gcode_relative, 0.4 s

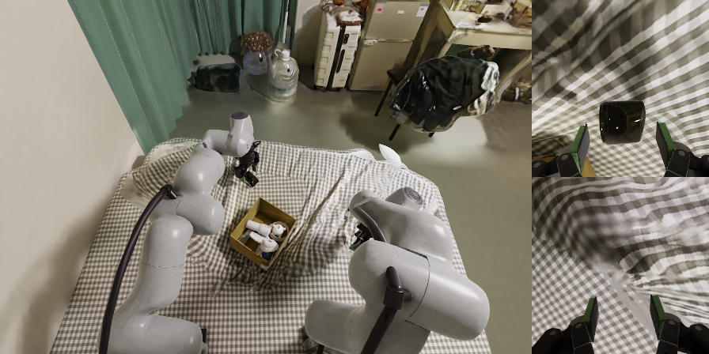R 335 -390 131, -3 28 -96, 84 -51 -17, 61. L 703 23 63, -15 -6 -99, 75 -66 -7, 77. Camera -90 -16 1215, 56 -3 -83, -3 -100 1

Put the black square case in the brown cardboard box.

T2 G91 G1 X-1.4 Y-0.5 Z-7.4 A0.0 B0.0 C0.0 S76.6
